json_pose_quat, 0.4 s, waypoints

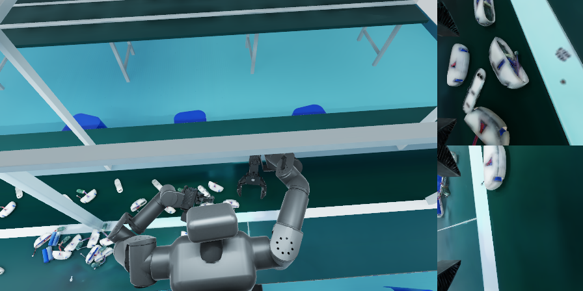R 340 -213 91, -58 11 -81, -19 -98 0, 108. L 394 48 71, 41 -29 -87, 44 89 -9, 108. Camera -124 -33 1388, 54 -2 -84, -6 -100 -2
{"right": {"position": [0.340, -0.213, 0.091], "rotation": [0.028, -0.947, 0.090, 0.307], "gripper": 0.108}, "left": {"position": [0.394, 0.048, 0.071], "rotation": [0.238, 0.207, 0.944, -0.101], "gripper": 0.108}}

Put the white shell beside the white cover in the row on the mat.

{"right": {"rotation": [0.029, -0.947, 0.090, 0.306]}, "left": {"position": [0.457, -0.017, 0.052], "rotation": [0.355, 0.240, 0.899, -0.094]}}
